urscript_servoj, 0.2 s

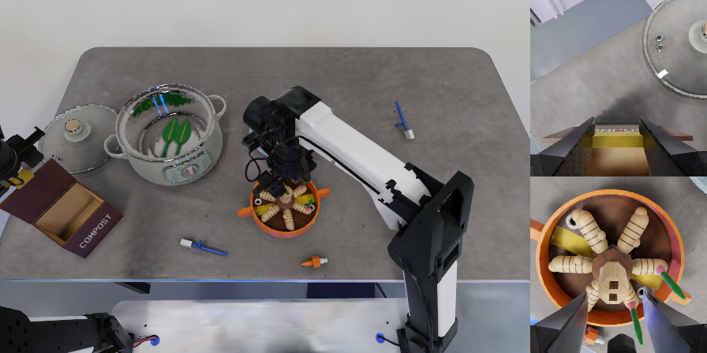R joints 42 118 113 -84 2 2, 300 -47 129, -1 -3 -100, 64 -77 2, 42. L joints 24 82 81 -62 -15 -31, 293 476 213, 27 42 -87, 84 -54 0, 36. Camera -3 3 739, 47 0 -88, -2 -100 0
servoj([0.7396, 2.0672, 1.9707, -1.4628, 0.0269, 0.0325]) # right
rq_move(134) # right
servoj([0.4106, 1.4285, 1.4204, -1.0854, -0.2665, -0.5458]) # left
rq_move(151) # left

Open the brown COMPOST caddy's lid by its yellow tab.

rq_move(133) # right
servoj([0.4419, 1.4930, 1.4840, -1.1184, -0.2226, -0.5211]) # left
rq_move(155) # left
